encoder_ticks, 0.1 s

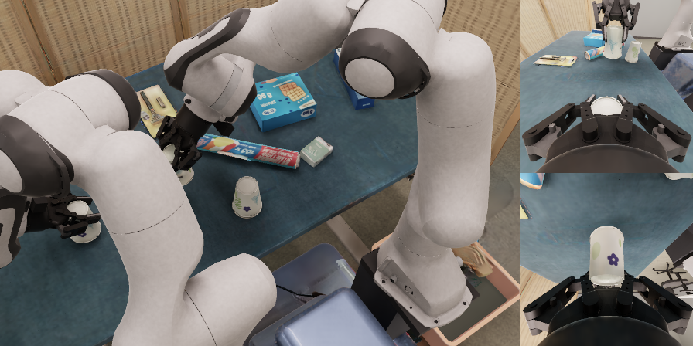R joints 47 16 -14 -130 79 139 10, 441 135 142, -4 68 -73, -100 -5 1, 47. L joints 4 33 28 -122 -60 97 113, 453 326 77, 2 -83 -55, -100 -5 3, 45. Camera -281 316 1103, 50 -30 -81, -50 -86 1
2581,2230,1885,574,2949,3633,2160,47,2095,2421,2364,661,1362,3157,3338,45

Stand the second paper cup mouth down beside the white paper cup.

2600,2292,1911,641,2993,3661,2170,47,2114,2443,2355,674,1354,3136,3378,45
